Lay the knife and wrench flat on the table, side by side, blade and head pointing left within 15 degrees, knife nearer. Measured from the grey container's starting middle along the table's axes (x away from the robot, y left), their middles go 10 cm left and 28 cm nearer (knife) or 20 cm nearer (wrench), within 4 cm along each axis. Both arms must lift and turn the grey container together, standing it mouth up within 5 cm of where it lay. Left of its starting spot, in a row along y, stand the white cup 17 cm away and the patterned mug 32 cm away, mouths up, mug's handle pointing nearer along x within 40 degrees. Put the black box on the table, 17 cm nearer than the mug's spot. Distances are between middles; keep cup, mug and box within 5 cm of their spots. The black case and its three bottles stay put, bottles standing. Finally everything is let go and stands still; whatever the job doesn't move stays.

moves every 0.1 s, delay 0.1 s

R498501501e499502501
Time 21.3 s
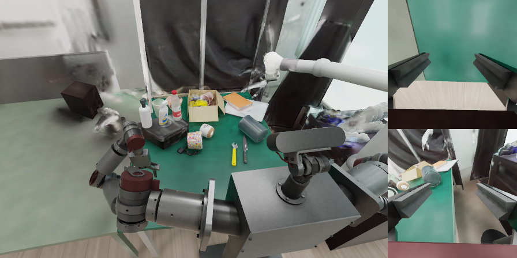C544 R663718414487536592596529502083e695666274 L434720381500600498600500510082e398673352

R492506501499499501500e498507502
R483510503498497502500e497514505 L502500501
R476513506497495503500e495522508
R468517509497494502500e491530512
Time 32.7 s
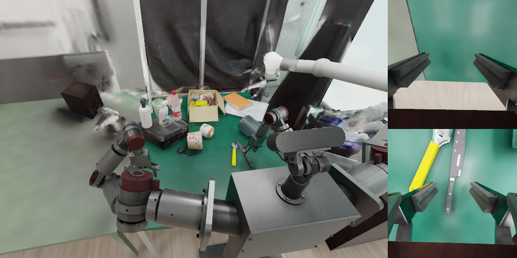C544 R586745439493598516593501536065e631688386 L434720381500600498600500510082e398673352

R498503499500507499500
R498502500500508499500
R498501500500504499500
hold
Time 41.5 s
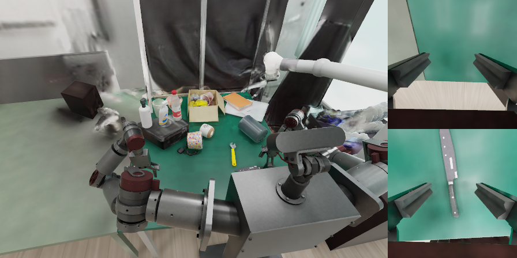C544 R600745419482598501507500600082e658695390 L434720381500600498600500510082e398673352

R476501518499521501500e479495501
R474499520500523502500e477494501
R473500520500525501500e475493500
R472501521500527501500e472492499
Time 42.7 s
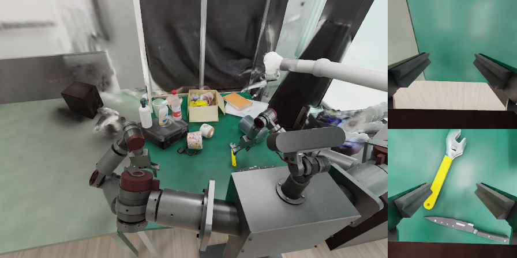C544 R572747443492597524595500531082e627684388 L434720381500600498600500510082e398673352

R485497507505516501500e482491493
R487497505505512501500e485492494
R490497505504509500500e488493494
R493498503503507500500e490494496
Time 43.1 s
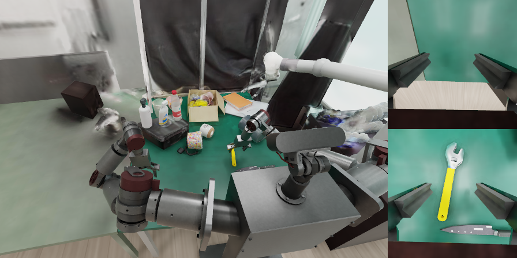C544 R566746446497595532600500509082e620681385 L434720381500600498600500510082e398673352

R495498502502504501500e495498497
R498499501e498500499
hold
hold
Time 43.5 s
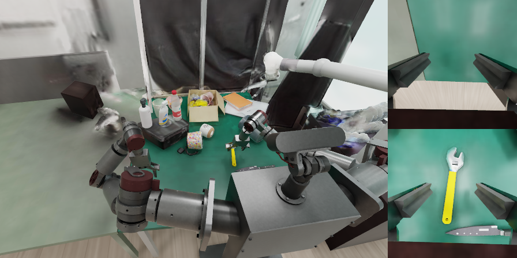C544 R565745447499594534600500503082e618680384 L434720381500600498600500510082e398673352

hold
hold
R497505499500496500484
R495510499500493500484
R496514499500494500488
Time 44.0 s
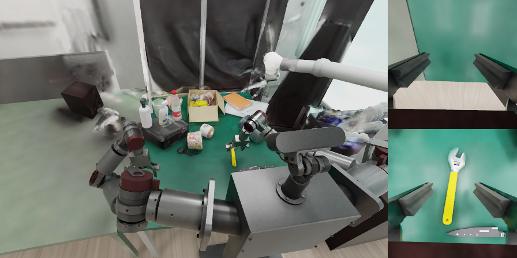C544 R564746447497594535600501507073e618680384 L434720381500600498600500510082e398673352

R498514500500497500500
R500509500
R500507500
R500509500
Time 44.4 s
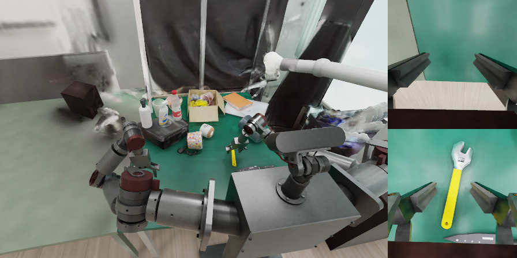C544 R563750448496594535599501511066e619682383 L434720381500600498600500510082e398673352

R500510499
R500505499500500500460
R500501500500500500460
R501501500500500499460
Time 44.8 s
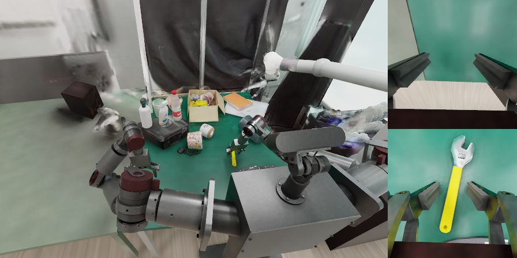C544 R563753447496594534599501511045e619683383 L434720381500600498600500510082e398673352

R501500500500500500465
R500500500500499500476
R500500500500500500479
R500500500500500500479
